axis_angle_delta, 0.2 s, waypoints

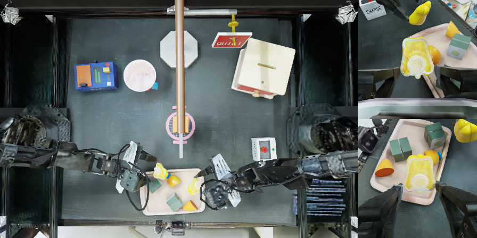R -157 -70 92, -29 70 -65, 92 40 2, 46. L -112 74 86, -22 -79 -57, -94 34 -11, 48. Camera 19 -3 861, 4 0 -100, 0 -100 0

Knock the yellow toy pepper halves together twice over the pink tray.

right position: -3.1 0.9 0.1; rotation: -0.95 -0.30 -0.13 9.0; gripper: 0.1
left position: -2.8 -0.2 0.6; rotation: 0.65 -0.42 -0.63 8.6; gripper: 0.5
